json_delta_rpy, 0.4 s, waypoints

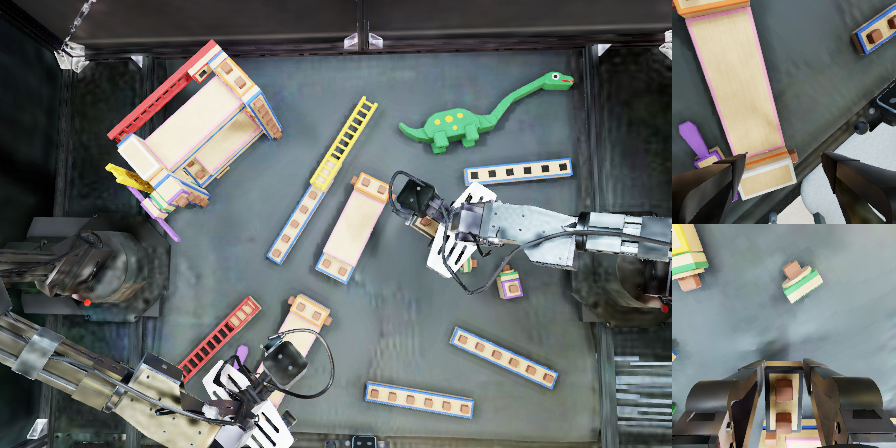R 58 -138 62, 2 13 -99, -85 52 5, 30. L -208 148 126, -9 -19 -98, -65 -74 20, 54. Camera -6 5 862, 10 6 -99, 0 -100 -6

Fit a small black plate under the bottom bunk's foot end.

{"right": {"position": {"x": -16.6, "y": 75.1, "z": 42.6}, "rotation": {"roll": 23.9, "pitch": -8.7, "yaw": 10.2}, "grip": 0.00}, "left": {"position": {"x": 70.1, "y": -50.0, "z": 25.8}, "rotation": {"roll": -20.3, "pitch": -3.8, "yaw": -14.2}, "grip": 0.91}}
